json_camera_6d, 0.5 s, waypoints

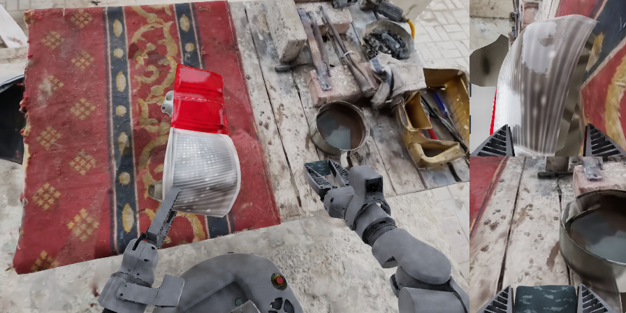R 220 28 730, -21 -47 86, 98 -15 16, 61. L -139 102 642, 31 -77 56, -16 54 83, 73. Base. Camera 715, 9 -36 -93
{"right": {"position": [0.220, 0.028, 0.730], "rotation": [-0.055, -0.869, -0.491, 0.975, -0.153, 0.160], "gripper": 0.061}, "left": {"position": [-0.139, 0.102, 0.642], "rotation": [0.938, 0.345, -0.037, -0.164, 0.535, 0.829], "gripper": 0.073}, "base": [0.000, 0.000, 0.000]}

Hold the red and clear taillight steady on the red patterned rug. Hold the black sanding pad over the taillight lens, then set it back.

{"right": {"position": [0.088, -0.056, 0.617], "rotation": [-0.176, -0.841, -0.511, 0.923, -0.322, 0.212], "gripper": 0.056}, "left": {"position": [-0.139, 0.101, 0.642], "rotation": [0.938, 0.344, -0.038, -0.163, 0.534, 0.829], "gripper": 0.067}, "base": [0.000, 0.000, 0.000]}
